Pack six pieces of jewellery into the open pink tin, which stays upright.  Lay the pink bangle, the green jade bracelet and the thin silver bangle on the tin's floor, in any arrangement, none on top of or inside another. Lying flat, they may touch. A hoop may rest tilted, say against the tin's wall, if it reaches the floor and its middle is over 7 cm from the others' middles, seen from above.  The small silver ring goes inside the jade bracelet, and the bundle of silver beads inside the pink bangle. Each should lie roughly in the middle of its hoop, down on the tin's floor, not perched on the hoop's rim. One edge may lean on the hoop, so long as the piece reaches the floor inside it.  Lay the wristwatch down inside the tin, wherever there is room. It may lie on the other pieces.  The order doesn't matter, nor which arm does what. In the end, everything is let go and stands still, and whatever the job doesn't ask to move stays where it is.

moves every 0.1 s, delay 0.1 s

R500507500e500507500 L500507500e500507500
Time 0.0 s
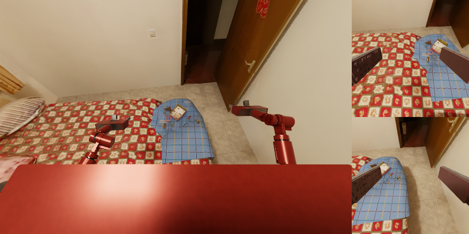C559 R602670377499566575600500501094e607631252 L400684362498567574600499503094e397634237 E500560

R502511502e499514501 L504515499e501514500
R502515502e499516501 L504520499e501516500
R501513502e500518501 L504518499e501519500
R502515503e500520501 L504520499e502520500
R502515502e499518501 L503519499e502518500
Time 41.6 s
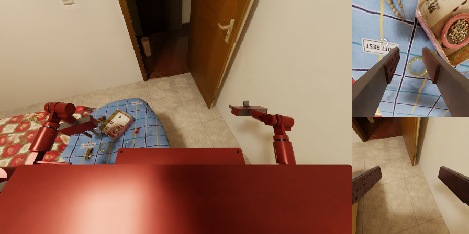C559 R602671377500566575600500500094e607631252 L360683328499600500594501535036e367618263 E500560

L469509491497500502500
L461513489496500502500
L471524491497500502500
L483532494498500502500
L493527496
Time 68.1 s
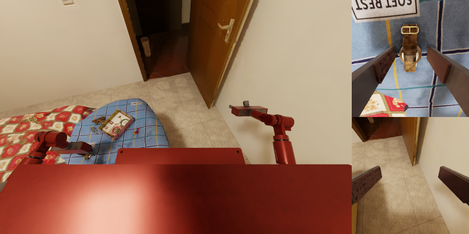C559 R602671377500566575600500500094e607631252 L352698301499600501600501504051e359619234 E500560

L500501500500500500460
L500500500500500500471
L500501500500500500472
L500501500500501500472
L500500500500501500472
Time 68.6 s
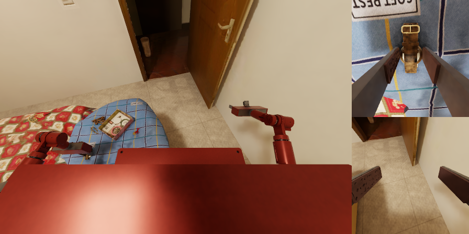C559 R602671377500566575600500500094e607631252 L352699301499600501600501504036e359619234 E500560

hold
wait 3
L501487501
L501473502
L505460515500506500490
L509450528500513500490
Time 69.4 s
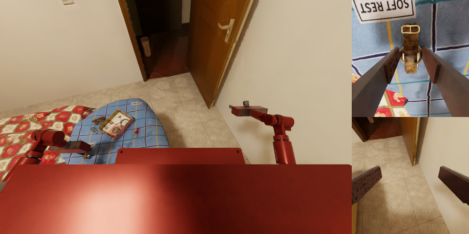C559 R602671377500566575600500500094e607631252 L353692302499600501600501502036e358617236 E500560

L515465544501518500490
L520483558501521500490
L522495563501522501490
L522502564502521501490
L521504558502517500490
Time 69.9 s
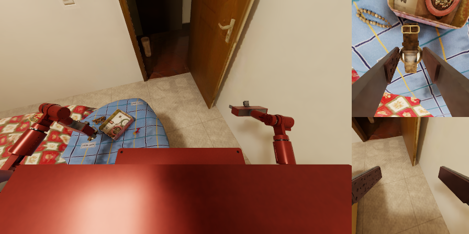C559 R602671377500566575600500500094e607631252 L362680329499600502594502465036e355611261 E500560

L519503551501513500490
L513503536500508500490
L509501524501505500490
L504500511
L502499503
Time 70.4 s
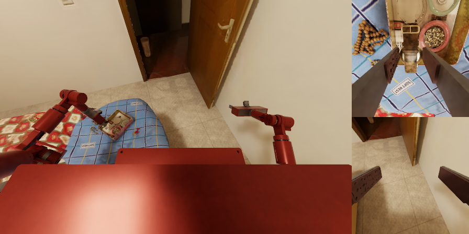C559 R602671377500566575600500500094e607631252 L370682349500600504586502449036e363607279 E500560

hold
hold
L498513499
L497526497500499500490
L497531499
L496533501
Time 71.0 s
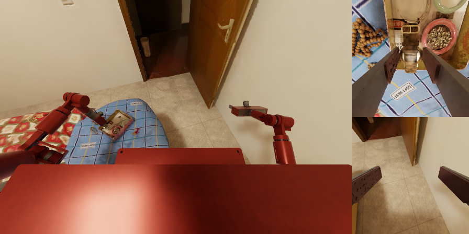C559 R602671377500566575600500500094e607631252 L369688349499600504586502449036e365608280 E500560

L498525502
L499517501
L500511501
L500508500
L500504500500500500514
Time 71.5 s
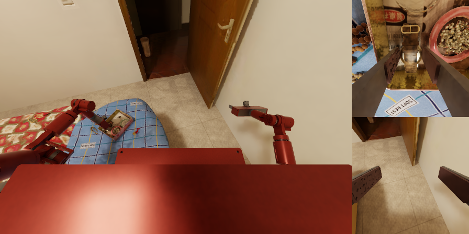C559 R602671377500566575600500500094e607631252 L368700349499600503586502449036e368609281 E500560

L500501500500500500505
hold
hold
hold
hold
